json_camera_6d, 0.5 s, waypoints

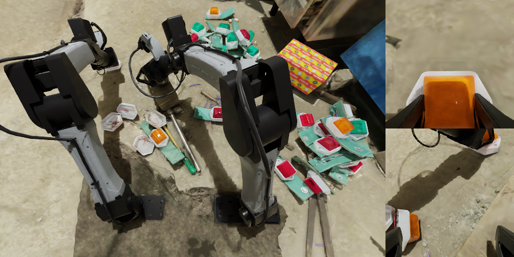R -168 -201 537, -84 4 55, 36 -72 60, 81. L -375 -304 676, -18 -30 94, 95 -29 9, 41. Camera 563, 1 -37 -93
{"right": {"position": [-0.168, -0.201, 0.537], "rotation": [-0.418, -0.694, -0.586, 0.357, -0.719, 0.596], "gripper": 0.081}, "left": {"position": [-0.375, -0.304, 0.676], "rotation": [-0.246, -0.910, -0.334, 0.952, -0.291, 0.093], "gripper": 0.041}}

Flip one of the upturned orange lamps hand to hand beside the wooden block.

{"right": {"position": [-0.156, -0.181, 0.550], "rotation": [-0.623, -0.566, -0.540, 0.394, -0.823, 0.409], "gripper": 0.081}, "left": {"position": [-0.383, -0.305, 0.689], "rotation": [-0.231, -0.898, -0.374, 0.947, -0.296, 0.125], "gripper": 0.064}}
